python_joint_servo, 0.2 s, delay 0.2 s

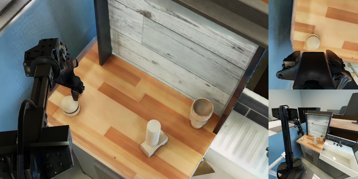R joints 42 32 -4 1 62 28, 287 262 107, -1 -1 -100, 24 -97 1, 56. Camera 83 -78 844, 36 26 -90, 59 -81 0
arm.servo_j([0.736, 0.563, -0.078, 0.017, 1.086, 0.489])
arm.gripper.move(0.056)

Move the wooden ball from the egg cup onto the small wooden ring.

arm.servo_j([0.736, 0.539, -0.063, 0.014, 1.066, 0.493])
